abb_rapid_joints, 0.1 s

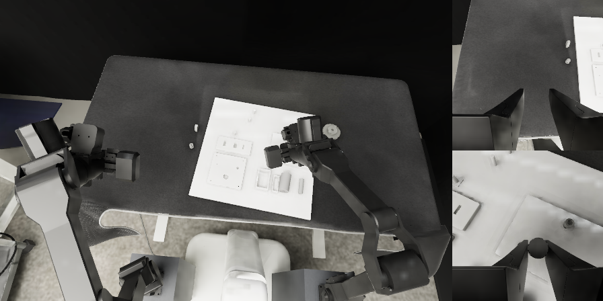R joints 17 98 65 -22 -1 -2, 412 -120 79, 53 18 -82, 33 -94 1, 13. L joints 31 67 78 -67 21 27, 266 337 262, 63 -4 -77, -5 -100 1, 24. Camera 19 55 854, 43 2 -90, 8 -100 2
T_ROB_R: MoveAbsJ [17.1,98.3,64.8,-21.9,-1.1,-2.2], vmax, fine, tool0;
T_ROB_R: g_MoveTo 13.3;
T_ROB_L: MoveAbsJ [30.8,66.9,77.9,-66.9,21.1,27.2], vmax, fine, tool0;
T_ROB_L: g_MoveTo 24.5;

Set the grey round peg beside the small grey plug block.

T_ROB_R: MoveAbsJ [15.9,97.7,64.0,-21.7,-1.4,-2.5], vmax, fine, tool0;
T_ROB_R: g_MoveTo 7.3;
T_ROB_L: g_MoveTo 24.7;
